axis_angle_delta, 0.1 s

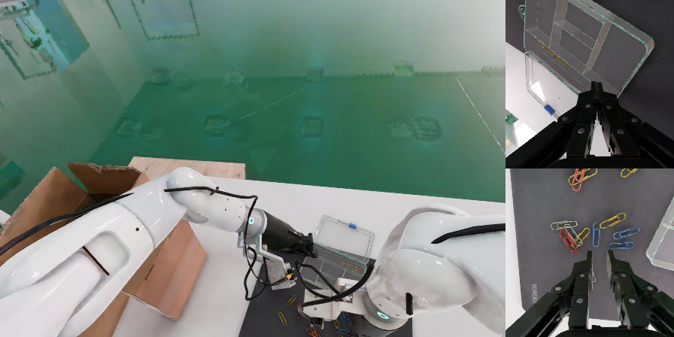R 354 -89 45, 1 0 -100, 100 5 1, 15. L 507 12 36, 19 -55 -81, -14 81 -58, 0. Camera 225 20 713, 60 25 -76, 26 -96 -12

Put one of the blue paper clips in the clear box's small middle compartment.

right position: -0.3 0.0 -0.1; rotation: -0.41 0.27 0.87 0.7; gripper: 1.4
left position: -0.1 0.1 -0.2; rotation: 0.96 -0.05 -0.26 0.3
